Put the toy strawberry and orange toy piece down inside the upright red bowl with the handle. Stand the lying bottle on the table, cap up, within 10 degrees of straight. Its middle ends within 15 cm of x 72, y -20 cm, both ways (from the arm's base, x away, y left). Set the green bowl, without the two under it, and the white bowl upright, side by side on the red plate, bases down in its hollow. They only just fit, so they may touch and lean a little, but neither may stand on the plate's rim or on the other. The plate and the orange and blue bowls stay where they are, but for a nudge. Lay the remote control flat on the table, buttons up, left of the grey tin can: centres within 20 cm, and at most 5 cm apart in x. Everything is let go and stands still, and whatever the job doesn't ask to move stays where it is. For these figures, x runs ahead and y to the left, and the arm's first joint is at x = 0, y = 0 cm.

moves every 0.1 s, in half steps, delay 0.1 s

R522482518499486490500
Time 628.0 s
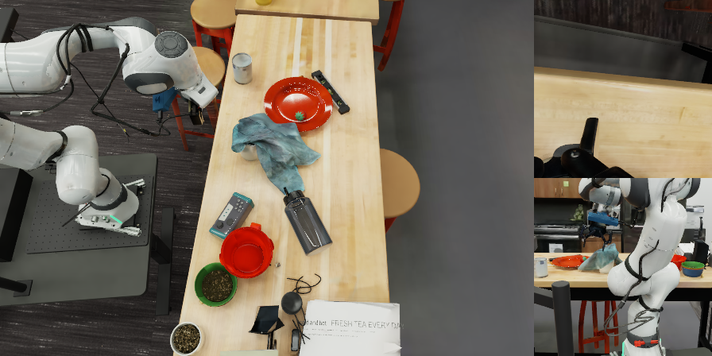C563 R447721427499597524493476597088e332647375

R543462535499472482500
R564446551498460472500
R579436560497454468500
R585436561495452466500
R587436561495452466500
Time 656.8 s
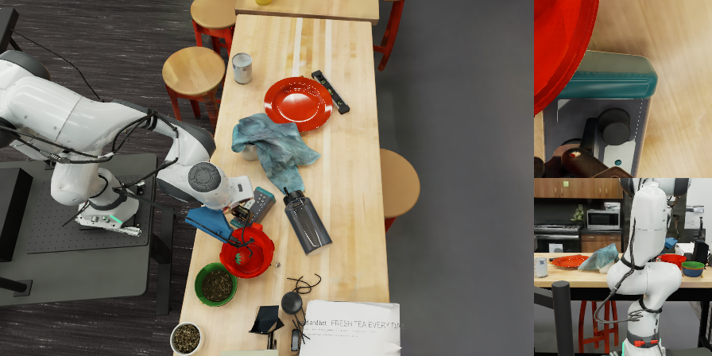C563 R474753352509599515413500549087e361643372

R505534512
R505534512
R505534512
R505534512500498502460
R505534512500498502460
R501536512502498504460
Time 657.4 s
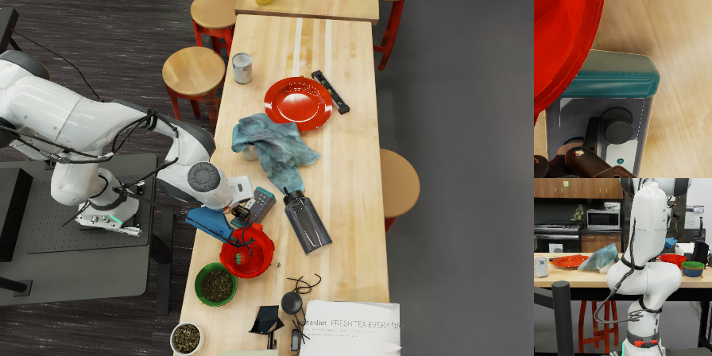C563 R475752352510598514413502549080e361643372

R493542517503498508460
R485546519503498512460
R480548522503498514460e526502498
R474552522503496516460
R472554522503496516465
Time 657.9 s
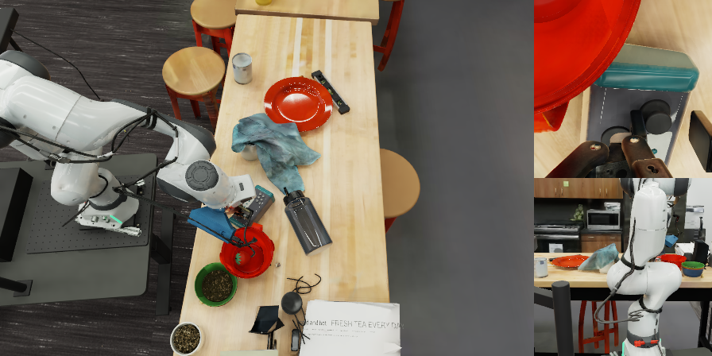C563 R478750350515598513413507549030e361643372

R468552523505496518475e524502498
R468552523505496518480
R468552523505496518480
R468552523505496518480
R468552523505496518490
R468552523505496518490
R468552523505496518490
R468552523505496518490
R468552523505496518490
R468552523505496518490
R468552523505496518490
R468552523505496518490
R468552523505496518490
R468552523505496518490
R468552523505496518490
R468552523505496518490
R468552523505496518490
R468552523505496518490
R468552523505496518490
R468552523505496518490
R468552523505496518490
R500500500500500500490
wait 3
R500500500500500500514
R500500500500500500514
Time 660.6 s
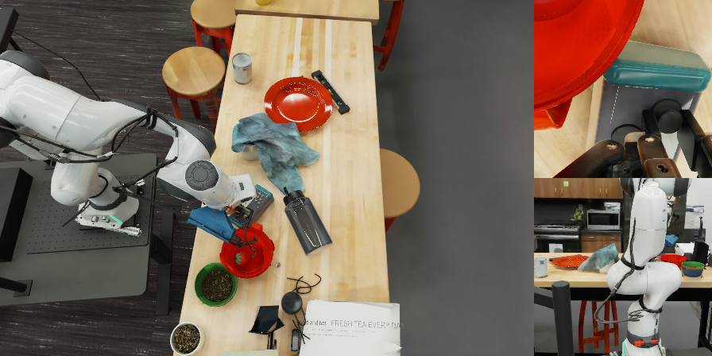C563 R478750350515598513413507549020e361643372

R500500500500500500514
R500500498500500500507
hold
hold
hold
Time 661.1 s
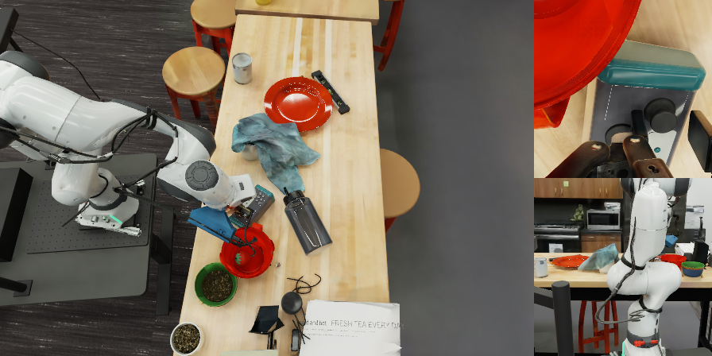C563 R478750351515598514413507549034e361643372

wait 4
R502474496
R502448498
R506420504498500504540
R511396513499500508540
R522382526497502514540
R533378537495502518540
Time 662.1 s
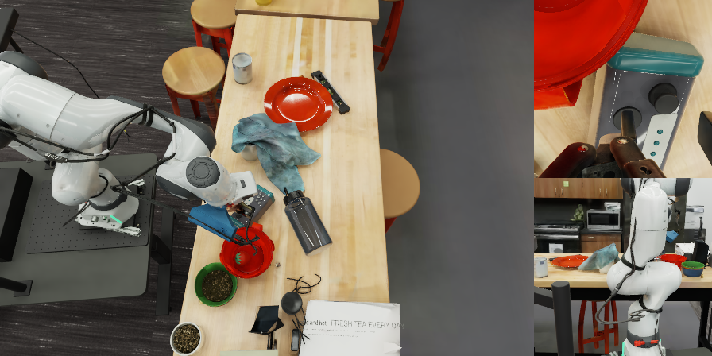C563 R479742351514598514413505549051e360643372

R529410534495502516532
R522444522495502512523
R513476509497504508513
R506490502497504508500
R502490502496504506500
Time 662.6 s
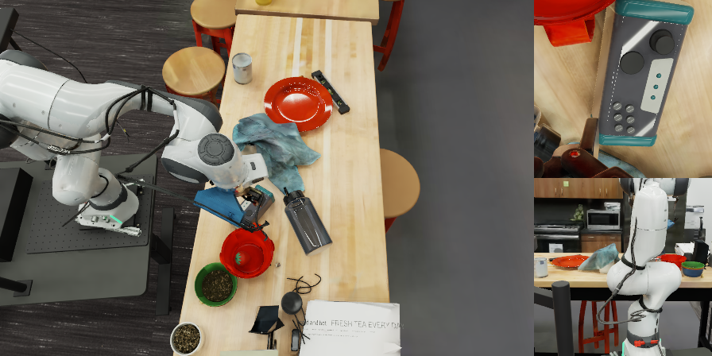C563 R483731355509599514412501548088e362643373

R500486502498504506500
R502484502
R502486502
R500494500
hold
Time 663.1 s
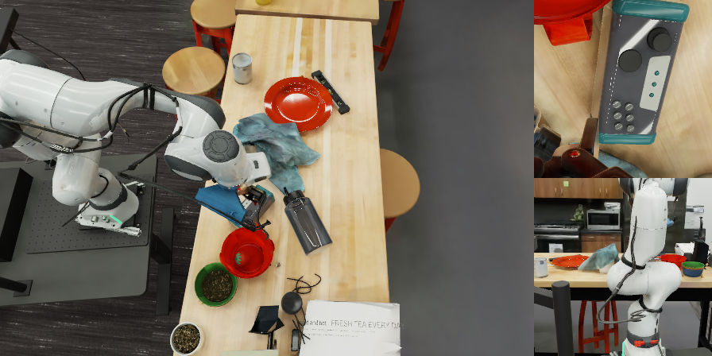C563 R483729355506599513413499550088e363643373

R498504498
R498504498
hold
hold
hold
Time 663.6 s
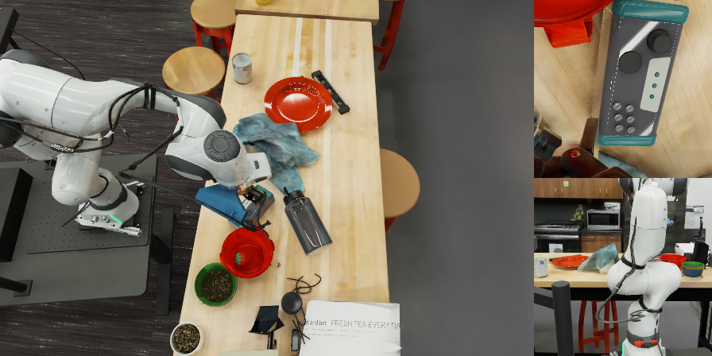C563 R483729355506599512414499550088e364643373

hold
R510526505502506498500
R521554510502512496500
R529570514504516494500
R535588517505518494500
R536592519505518492500
R532576518505516492500
R525566516503512492500
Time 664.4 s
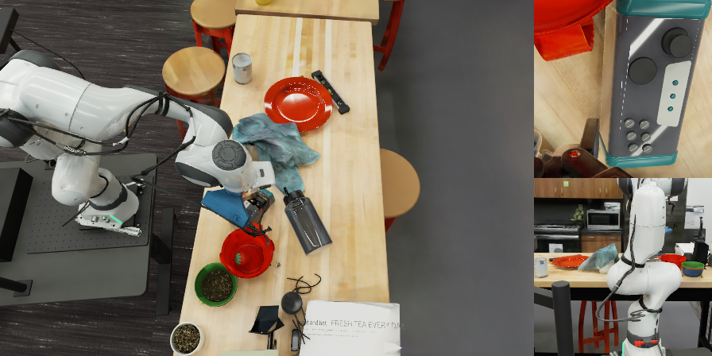C563 R487742356507599512418499557088e369643374

R519554516504508494500
R517548515504506494500
R515534513503504492500
R513530513503504492500
R513526513503502492500
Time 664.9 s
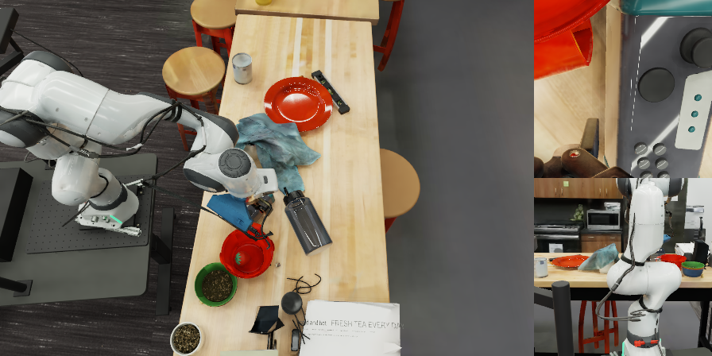C563 R489751358507599513420498559088e374644374

R511524513503502492500
R511524511504502494500
R511524511504500494500
R511524511503500492500
R513524511503500492500
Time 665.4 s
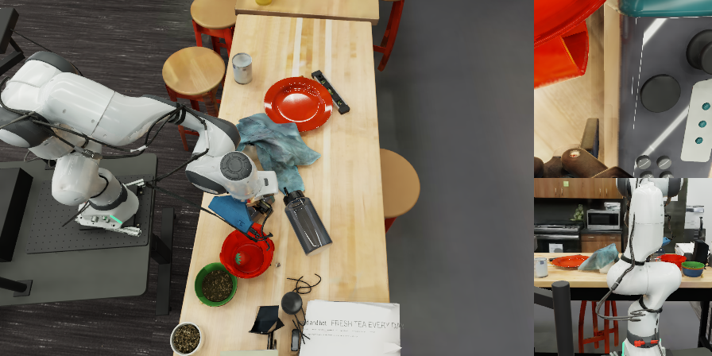C563 R489755358507599513420498560088e376645374

R511518511501500492500
R509512509501498492500
R509506509501498492500
R509504509503498492500
R509502507503498492460
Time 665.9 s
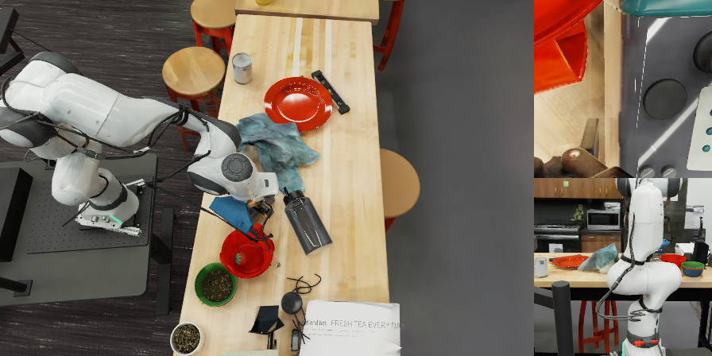C563 R490757358507599513421498561088e378645374

R509502507503498492460
R505502508502498494460
R500502504502500496460
R498502502500500498460
R498502502500500498460
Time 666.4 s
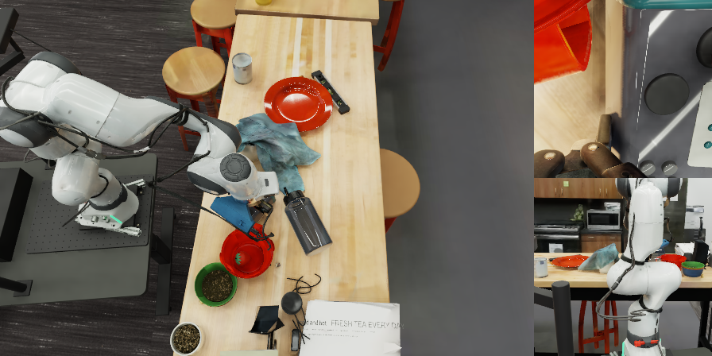C563 R491757359510599514420500560072e378645375

R498502502500500498460
hold
hold
R498502502
R498502502
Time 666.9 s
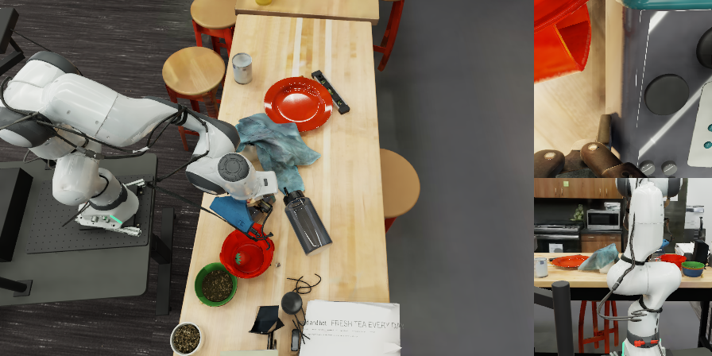C563 R491757359511598513420501560072e376645374

R498502502
R498502502
R498502502
R498502502
R498502502
R498502502
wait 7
R485470509
R471438516
R457394510
R446352496
R457368485
R452356478
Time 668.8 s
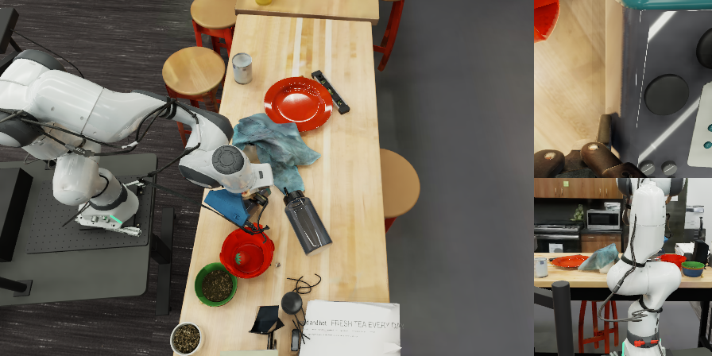C563 R487749363510598516419499558072e369644374

R448352472496504500490
R441344485494502502490
R440332499494498502490
R445354520492496501490
R455380540490494501490
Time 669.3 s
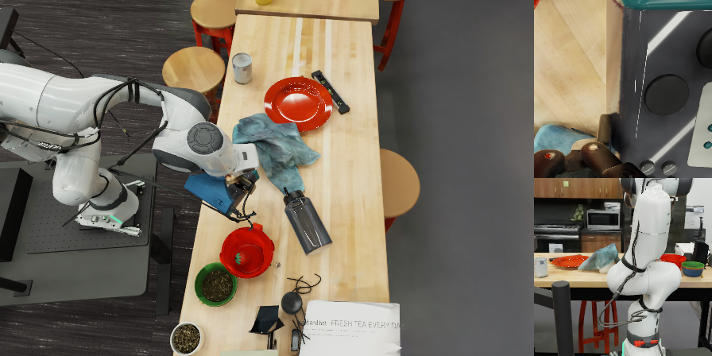C563 R477726366510598519417498555072e354643373

R460406551490492501490
R473434534490496503490
R479450538490496503490
R484460545490494503490
R483462560490492501490
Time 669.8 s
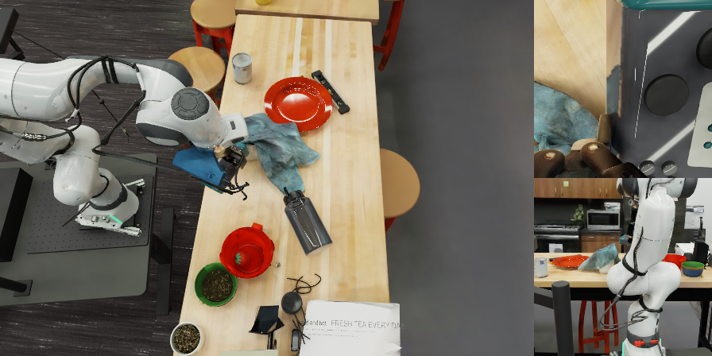C563 R471715378509598519412499548072e345644373

R486464545490496501490
R484466551492494501490
R482468556494494500490
R481470566494492500490
R484470551496496500490
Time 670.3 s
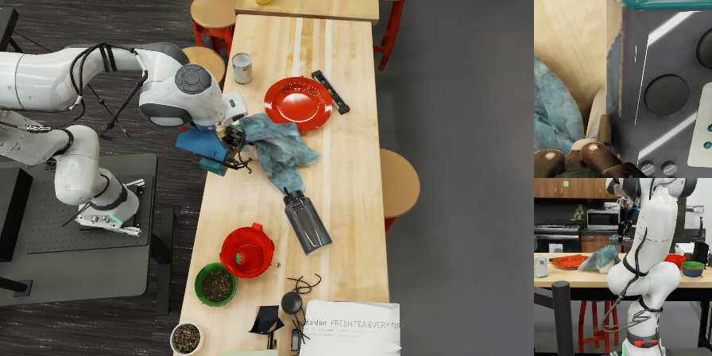C563 R470715392507598518408499539072e345644374

R483470558496496500490
R483470562496494498490
R482470574496492498490
R486470555496496498490
R489472559496496498490
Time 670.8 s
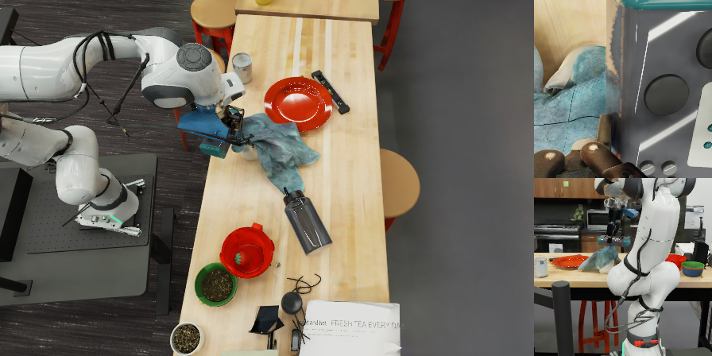C563 R467715406505598518405499530072e345644374

R493472563498496498490
R494472573498494498490
R499474556
R505474562496498498490
R511474567498498498490
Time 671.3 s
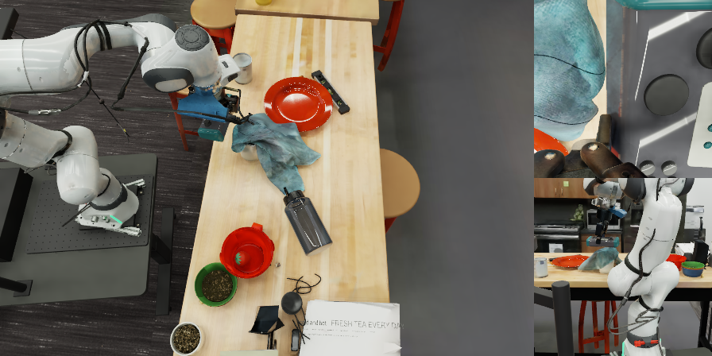C563 R462715420503598518403499522072e345644375

R515474581498496496490
R519472565
R524474570498500496490
R526474576498500496490
R527474586498498496490
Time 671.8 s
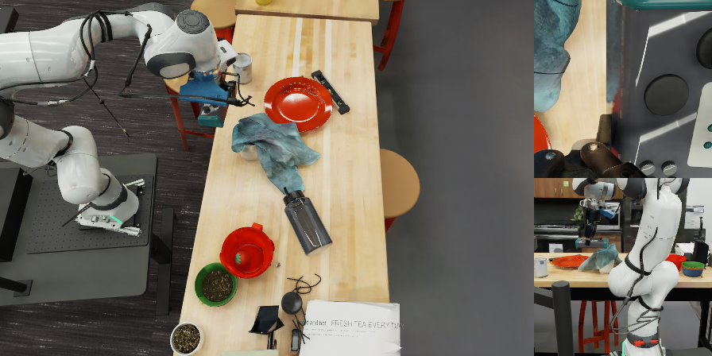C563 R460716433501598518401498516072e348643376

R528474570
R528474574500500496490
R530476578
R529476590500502496490
R530474574
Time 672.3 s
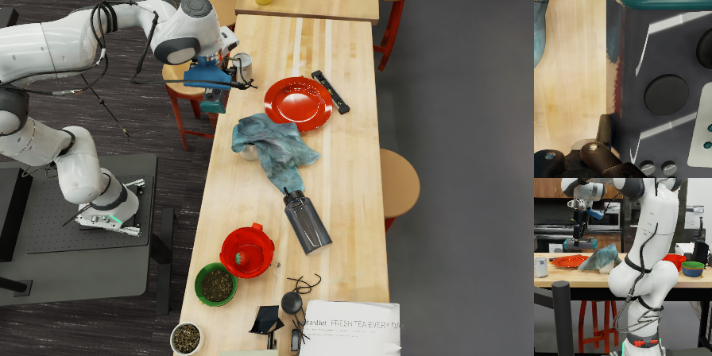C563 R460716448500598518401498511072e353643379

R530476578500502496490
R533476582
R535478591500502494490
R534476574500504496490
R536478577498504496490
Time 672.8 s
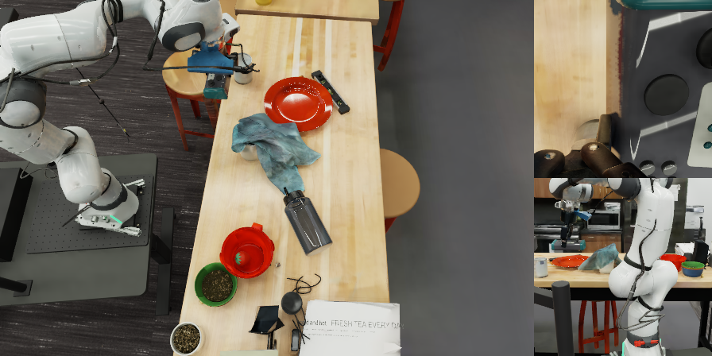C563 R460718463499598518400498507072e360643384

R538480579498504494490
R541480589498504494490
R540480571498506494490
R544482575496506494490
R546482579495508492490
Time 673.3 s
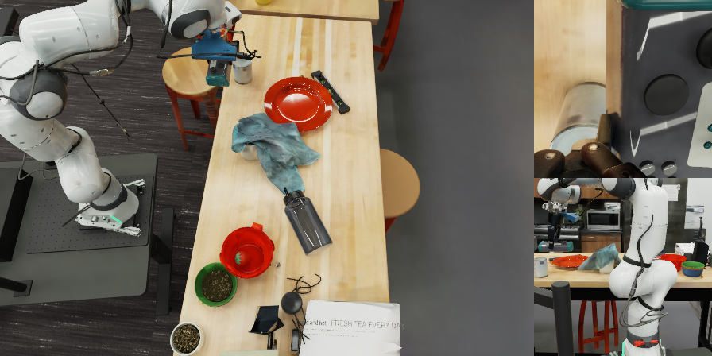C563 R460719478498598519400497505072e368644389

R549482588495508492490
R546482573497508492490
R546482577497506492490
R548484578497508492490
R551482590497508492490
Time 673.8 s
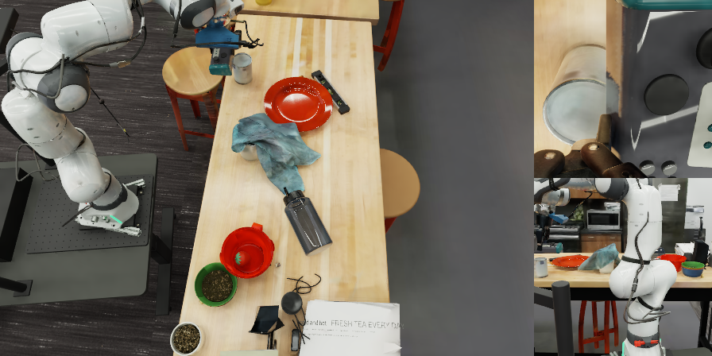C563 R461721492498598518400497505072e377646395

R548480572500508494490
R548482576500508494490
R550484578498508494490
R551484588498508494490
R546482573498508494490
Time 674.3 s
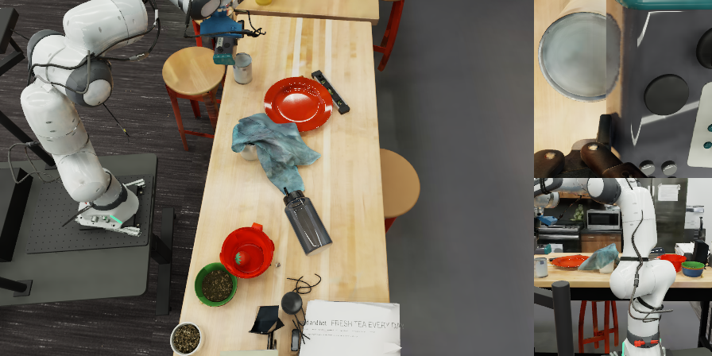C563 R463723506499598518400498505072e385651403

R546482573498510496490
R546482573496510496490
R549482580496510496490
R545480565496508496490
R547490564496510496490
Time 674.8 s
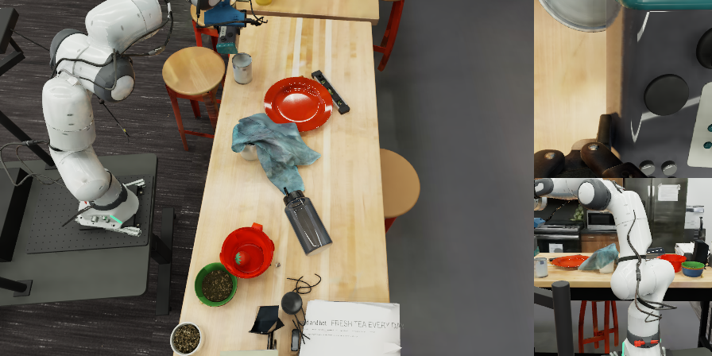C563 R464725522499598519400499504072e393659412

R549500566496510496490
R552506572496510496490
R551528560496510496490
R552548544496512496490
R554558526496512496490
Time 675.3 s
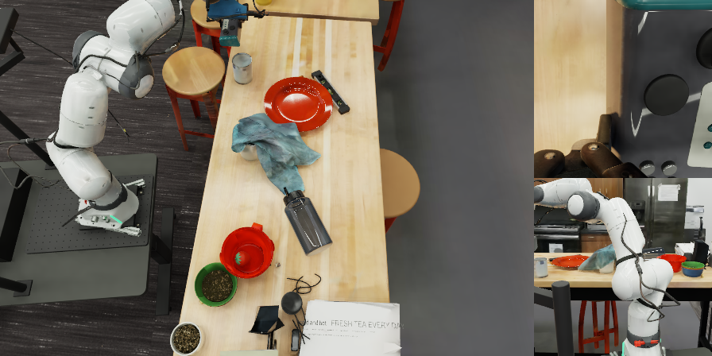C563 R465732536499598519400498503072e399669423

R555564512498512494490
R557560505499512492490
R554554502499512490490
R548534496499510490490
R544526492499510490490
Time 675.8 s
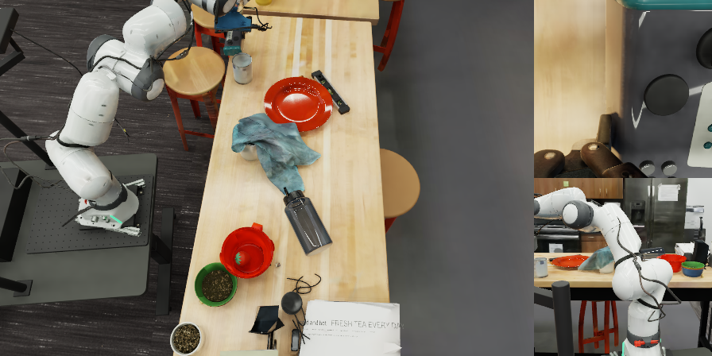C563 R467748541497598517400496504072e403677428

R541516489499510490490
R541512487499510490490
R541508487499510490490
R541502487497510490490
R541500487497508490490
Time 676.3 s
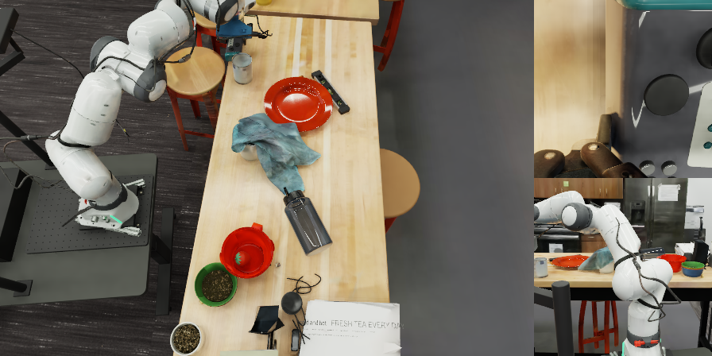C563 R467756541497598518400496505072e404678429

R541498487499508490490
R541500487499508490490
R539506487499510490490
R539508485497508490490
R537508483497508492490
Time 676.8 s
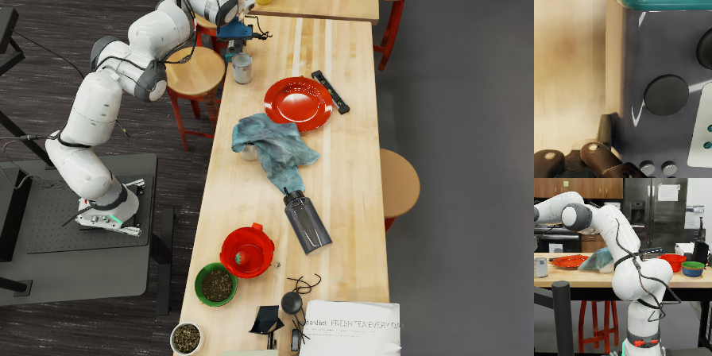C563 R468757542497598518400496505072e404679429

R537508483497508492490
R537508483497508492490
R537508483497508492490
R537508483497508492490
R537508483497508492490
R537508483497508492490
R537508483497508492490
R537508483497508492490
R537508483497508492490
R537508483497508492490
R537508483497508492490
R537508481497508492490
R500500500500500500490
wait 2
R506500496
R511500493
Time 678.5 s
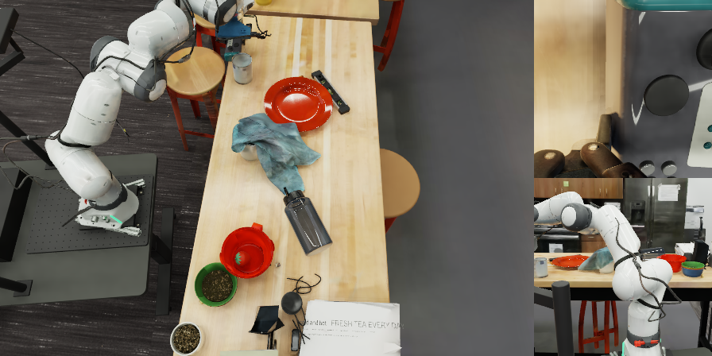C563 R466757543497598519400497503072e404679429

R513500491
R513500491
R525494488500504498490
R535488485498506498490
R533488485498506498490
R535488487498508496490
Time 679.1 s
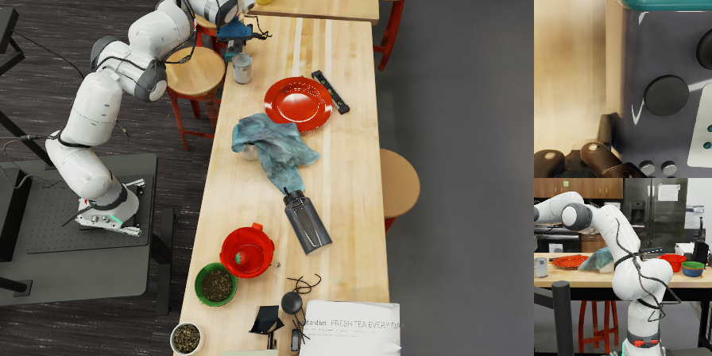C563 R468757542497598519400496504072e404679429

R535490489496508494490
R535490491496508494490
R536490493496508494490
R534490493496508494490
R532496495496508494490
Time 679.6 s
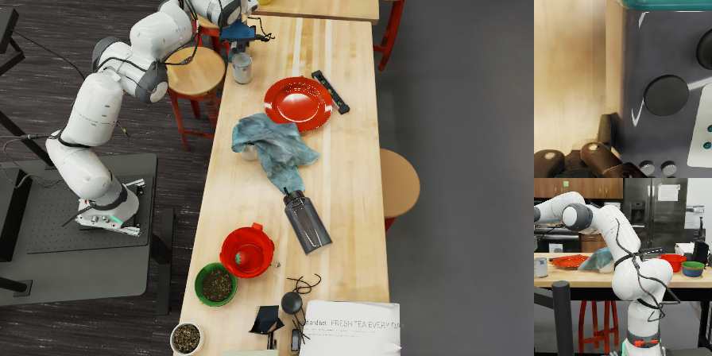C563 R471757540498598519400497507072e405679428

R528502496496508494490
R526506496496506494490
R524506496496506494490
R524506496496506494490
R524506496496506494490
R524506496496506494490
R524506496496506494490
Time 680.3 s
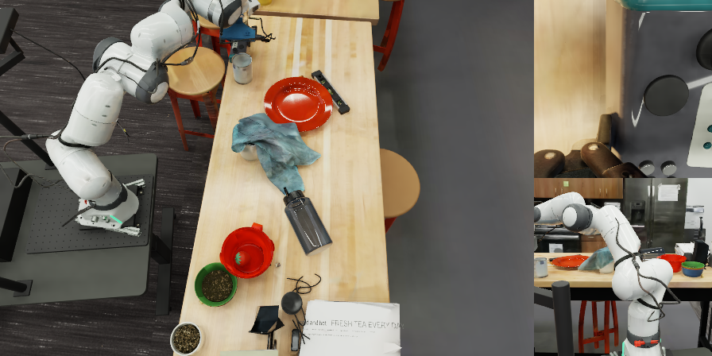C563 R472757540499598519400497508072e405679428

R522506496496504494490
R518506497496504496490
R514506499
R506506500
R500504500
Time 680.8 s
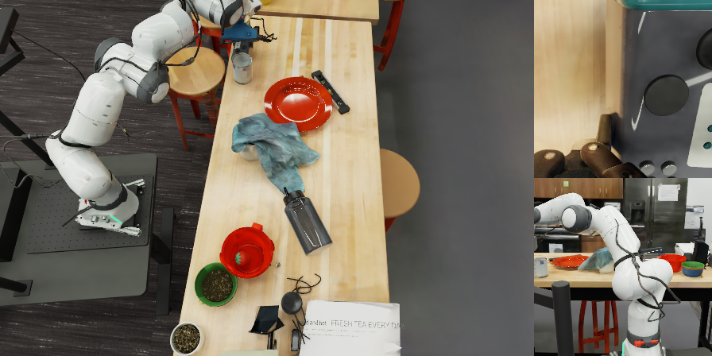C563 R475757540501598518401499510072e406680429

R498504498
R496504498
R496504498
R496504498
R496504498
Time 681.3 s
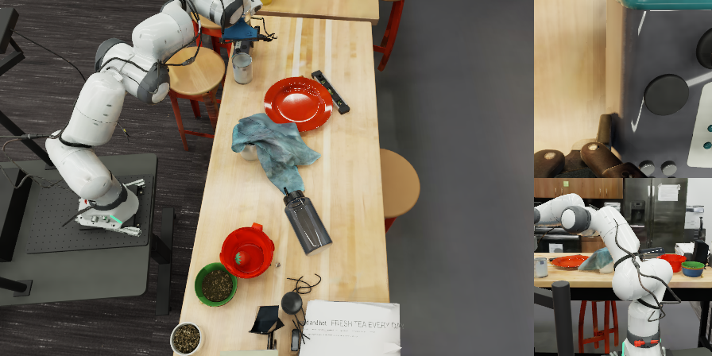C563 R475757540502598517401500510072e406681429

R496504498
R496504498
R496504498
R496504498
R496504498498500500516
R496504498498500500515
R496504498498500500515
R496500500500500500510
R494484504
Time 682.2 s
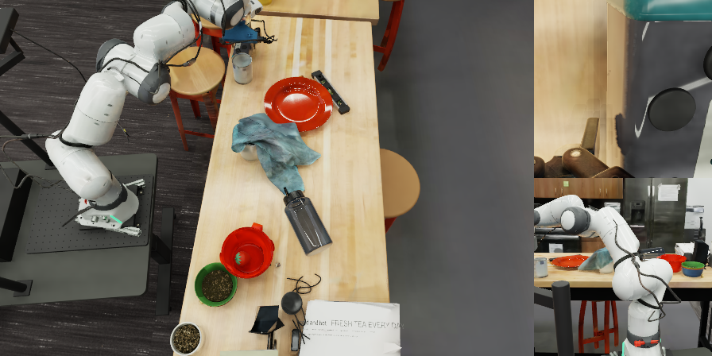C563 R476760539501599516401500510087e406682430

R495474506
R496474504
R494482500
R496490496
R496496494
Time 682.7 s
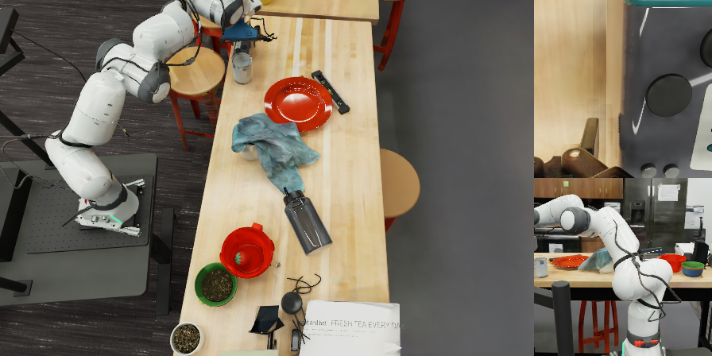C563 R476758540502599517401500510087e406682430

R494502495
R493458487502488494500
R494412478505478486500
R498372470508466477500
R501348464508460473500
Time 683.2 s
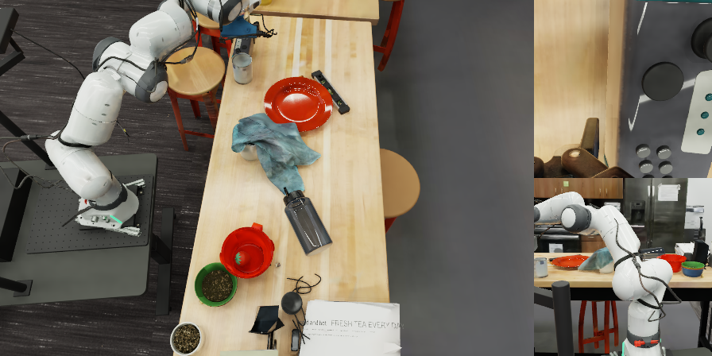C563 R475751540505598518400503506087e404679428

R512370455502454472500
R524400450496450472500
R536446447486450475500
R546476448480450480500
R552500450474450482500
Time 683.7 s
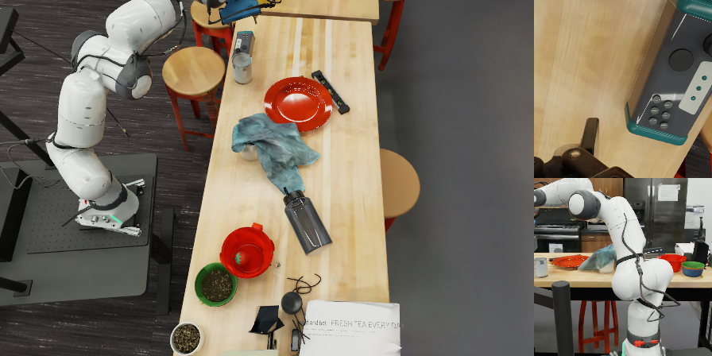C563 R479728532517597519404520481087e399667421

R558508453471450484500
R565510459471450484500
R571510464471452484500
R576512468471452484500
R578516468471452486500
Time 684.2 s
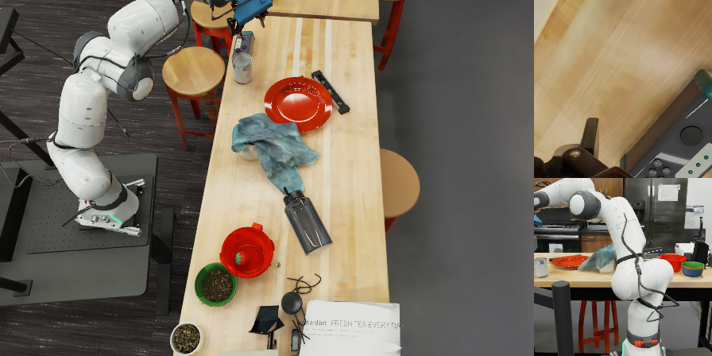C563 R488728521524597507416524451087e400668420

R578516470471452486500
R578516470469452486500
R578514468469452484500
R578514468469452484500
R576514468469452486500
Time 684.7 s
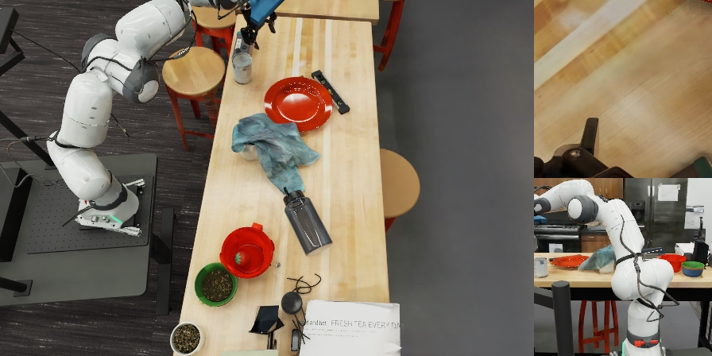C563 R500730513534594495435519426087e403671422

R576514470471452486500
R559512483481464489500
R557512489483466489500
R554514492485468489500
R552514492485468489500
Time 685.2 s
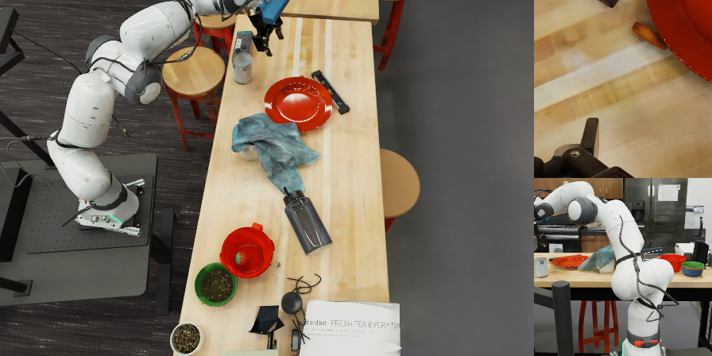C563 R510731506542590487454509412087e405672422

R540516497489474493500
R536516497492476495500
R534514499492478495500
R534514499492478495500
R532514499494478495500
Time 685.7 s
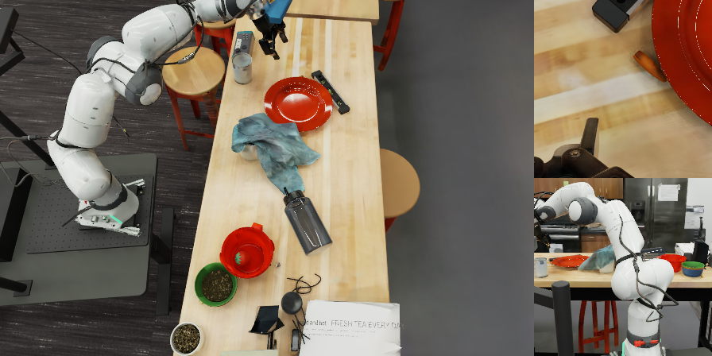C563 R515732502548587485464503407087e405672421

R530514502494480495500
R530514500494480495500
R528512500494480495500
R522510502496484496500
R516510505498488498500
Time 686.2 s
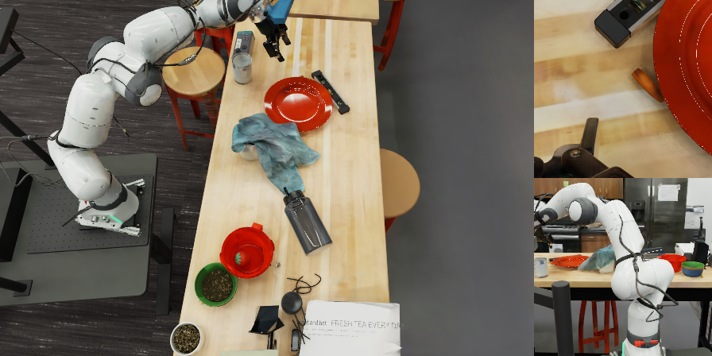C563 R518733501551584484471499404087e406672421

R513508507500490500500
R513508509502490500500
R513508509502490500500
R513508509502490500500
R509508507502492500500
